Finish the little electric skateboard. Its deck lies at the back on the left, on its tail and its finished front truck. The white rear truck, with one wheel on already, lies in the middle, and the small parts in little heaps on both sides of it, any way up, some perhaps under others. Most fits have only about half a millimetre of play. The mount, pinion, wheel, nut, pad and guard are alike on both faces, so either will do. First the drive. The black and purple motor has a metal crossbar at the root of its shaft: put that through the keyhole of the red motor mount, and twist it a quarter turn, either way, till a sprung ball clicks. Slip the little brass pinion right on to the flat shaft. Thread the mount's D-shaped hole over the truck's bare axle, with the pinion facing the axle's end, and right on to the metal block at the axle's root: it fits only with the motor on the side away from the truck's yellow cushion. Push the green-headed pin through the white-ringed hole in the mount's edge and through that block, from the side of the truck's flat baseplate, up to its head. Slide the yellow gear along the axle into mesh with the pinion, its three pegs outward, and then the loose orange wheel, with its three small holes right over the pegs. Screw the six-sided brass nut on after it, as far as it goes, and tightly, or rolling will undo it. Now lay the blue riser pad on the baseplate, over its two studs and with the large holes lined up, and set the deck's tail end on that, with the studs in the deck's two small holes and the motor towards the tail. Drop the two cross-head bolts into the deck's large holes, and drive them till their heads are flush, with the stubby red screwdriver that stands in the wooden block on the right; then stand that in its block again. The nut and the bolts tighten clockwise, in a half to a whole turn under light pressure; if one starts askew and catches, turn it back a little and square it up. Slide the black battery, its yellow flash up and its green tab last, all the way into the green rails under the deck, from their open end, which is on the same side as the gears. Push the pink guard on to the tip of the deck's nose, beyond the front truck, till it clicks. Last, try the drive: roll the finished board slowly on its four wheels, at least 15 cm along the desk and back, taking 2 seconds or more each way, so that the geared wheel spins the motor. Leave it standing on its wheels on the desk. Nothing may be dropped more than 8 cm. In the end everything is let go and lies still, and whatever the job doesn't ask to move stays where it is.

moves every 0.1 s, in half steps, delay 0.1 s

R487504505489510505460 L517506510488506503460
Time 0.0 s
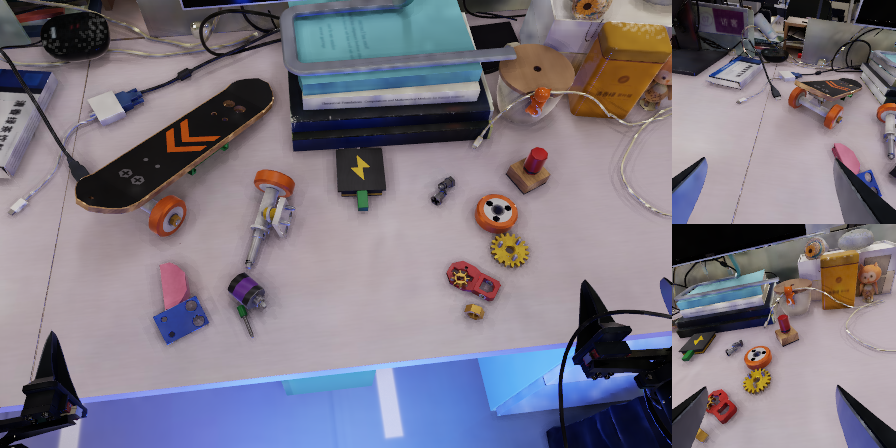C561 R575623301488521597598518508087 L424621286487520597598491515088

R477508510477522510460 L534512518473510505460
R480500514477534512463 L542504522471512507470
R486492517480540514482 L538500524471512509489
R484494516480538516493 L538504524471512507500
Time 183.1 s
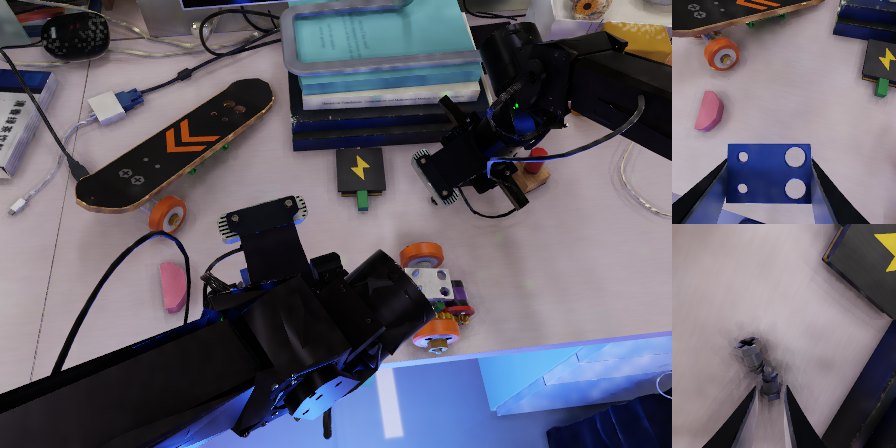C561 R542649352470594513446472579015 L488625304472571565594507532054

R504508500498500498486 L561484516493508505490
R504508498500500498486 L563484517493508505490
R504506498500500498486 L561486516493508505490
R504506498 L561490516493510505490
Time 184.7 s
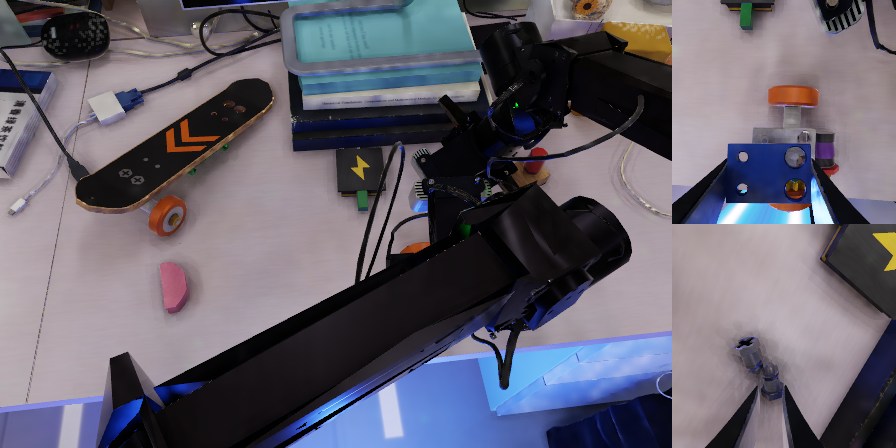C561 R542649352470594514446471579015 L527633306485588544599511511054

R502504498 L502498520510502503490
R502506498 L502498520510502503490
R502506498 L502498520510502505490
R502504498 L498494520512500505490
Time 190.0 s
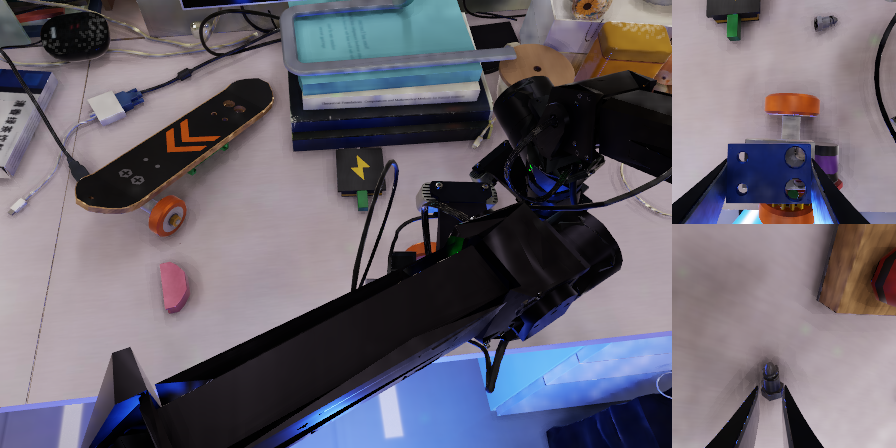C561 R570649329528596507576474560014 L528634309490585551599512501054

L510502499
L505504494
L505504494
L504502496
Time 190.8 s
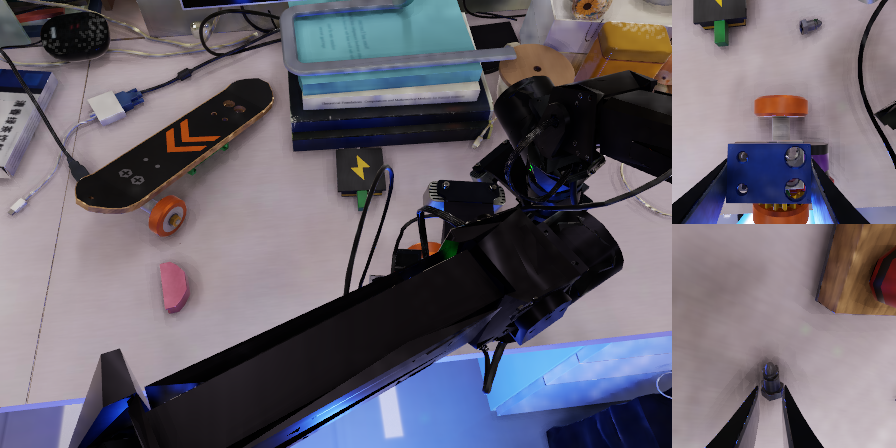C561 R570649329528596507576474560014 L529635308492586551599510499054

hold
hold
hold
L502500500502500498490
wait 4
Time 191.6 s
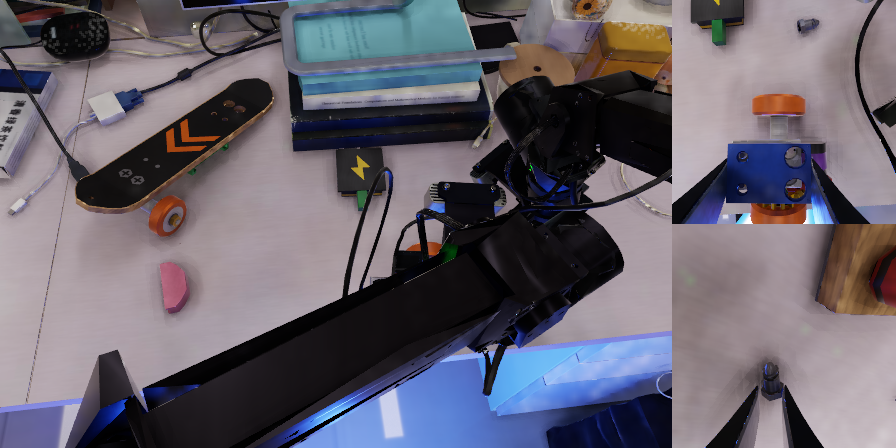C561 R570649329528596507576474559014 L529635308492585551600510499054

L498498500
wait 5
L498504500
L498506500
L498506500
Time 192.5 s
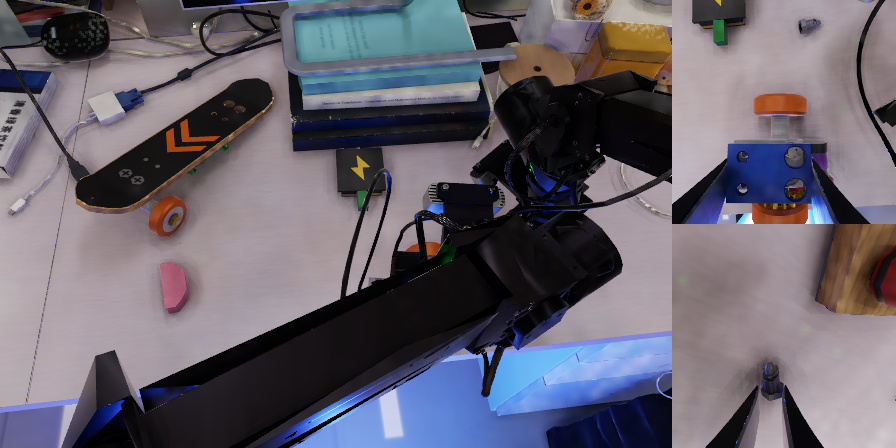C561 R570649329528596507576474559014 L529635308492585552600510499054

hold
L500502502
L500502502
L500502502
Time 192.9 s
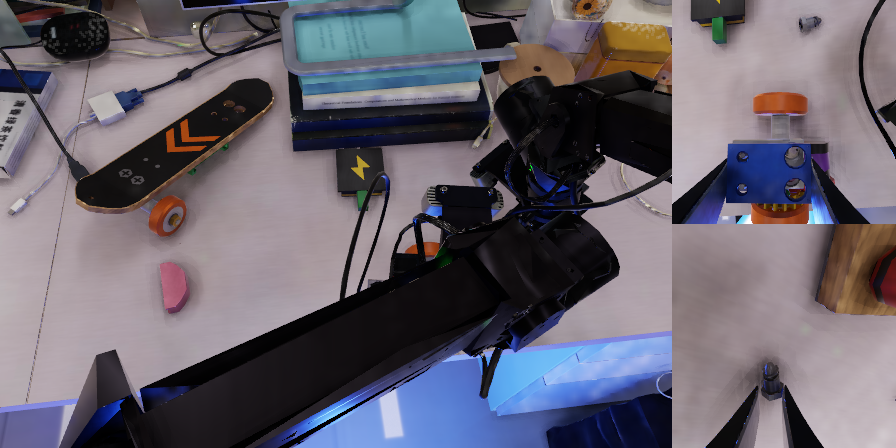C561 R570649329528596507576474559014 L529636308493585552600510499054

L500504502
L500504502
L498506502
L496510502
L496512502
L500508500
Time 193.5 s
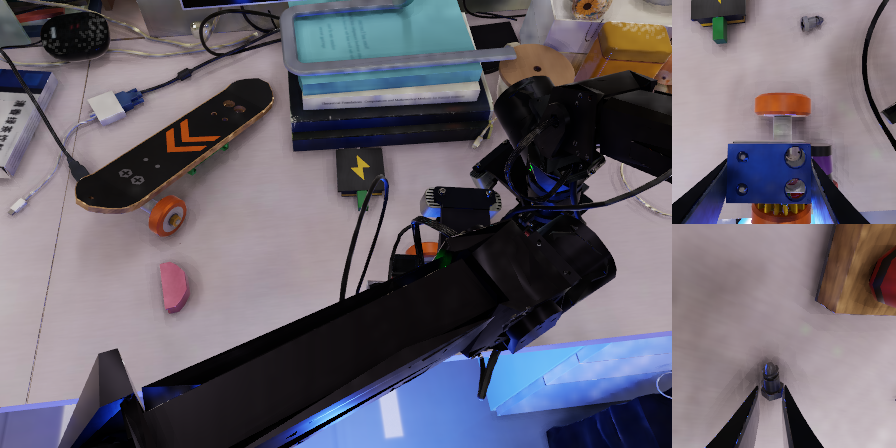C561 R570649329528596507576474559014 L529637308492585553600510499054

L500506500
L502504500
L502504498
L500504498
L500504500
L502504500
L502504498
L500504498
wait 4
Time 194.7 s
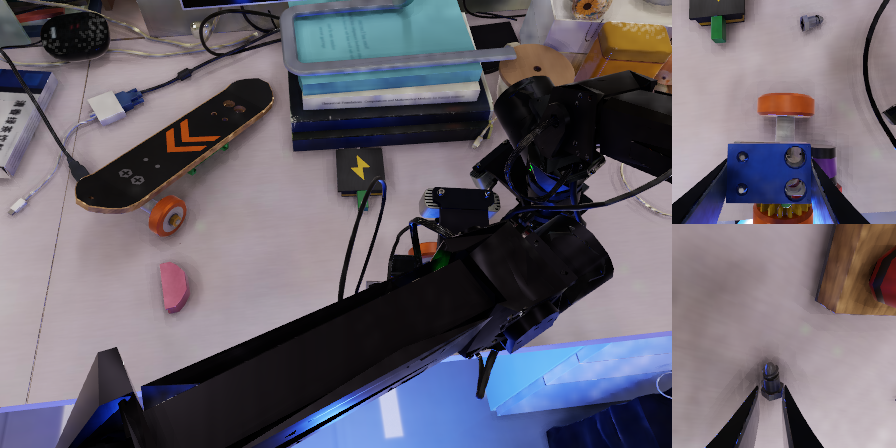C561 R570649329528596507576474559014 L529637308493585552600509499054

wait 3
L500494500
L502484500
L504476498
L506470501
L504480500
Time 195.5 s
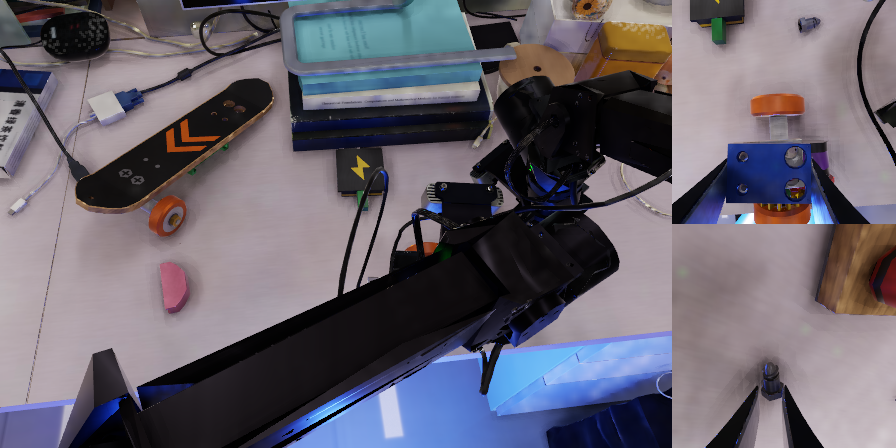C561 R570649329528596507576474559014 L529634308493586551600509498054

L502492500
L500496502
L502496502
L502494502
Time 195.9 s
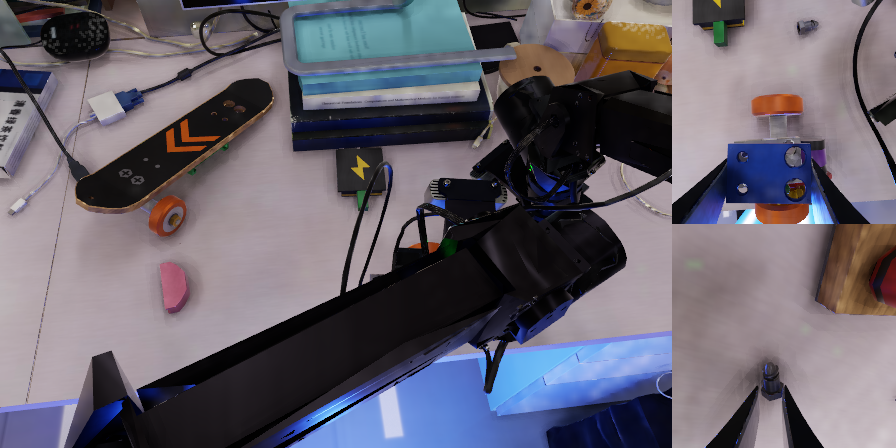C561 R570649329528596507576474559014 L529633308493586551600510498054

L502494502
L500496502
L500496502
hold
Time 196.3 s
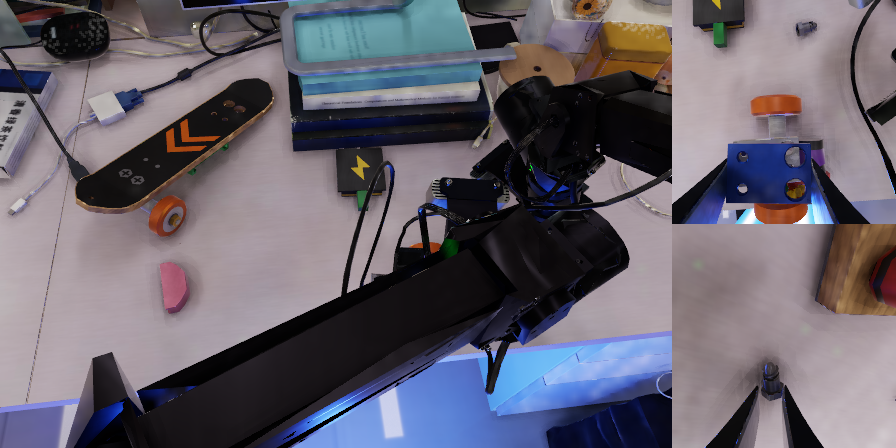C561 R570649329528596507576474559014 L530633308493585551600510498054

hold
hold
hold
L498506500500496502490
L496512502498490502490
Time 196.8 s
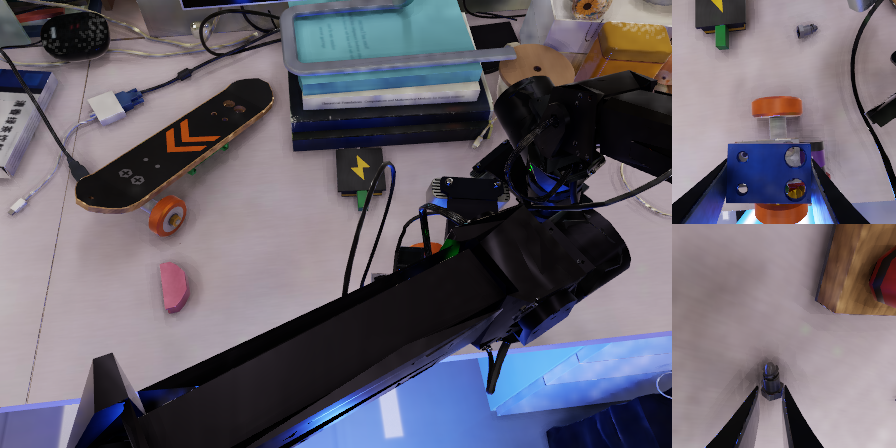C561 R570649329528596507576474559014 L530633308492585552600510499054

L496512500498490502490
L496506500
hold
hold
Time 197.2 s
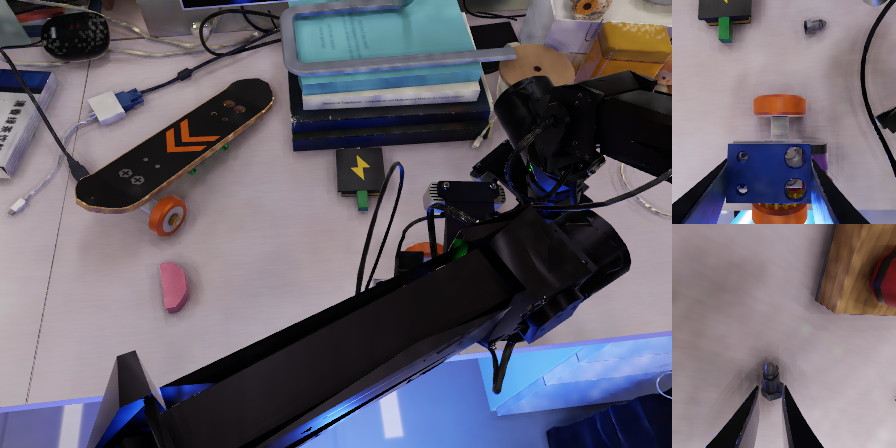C561 R570649329528596507576474559014 L529634308489586551599511503054

hold
hold
L498500502
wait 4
L498504500
L498508500
hold
L502496500
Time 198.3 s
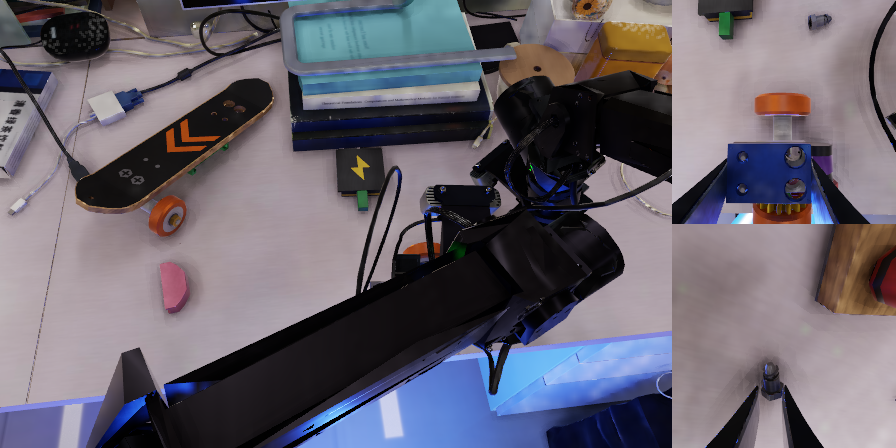C561 R570649329528596507576474559014 L529636308488586550599512504054

L500496500
L500498502
hold
L502498502
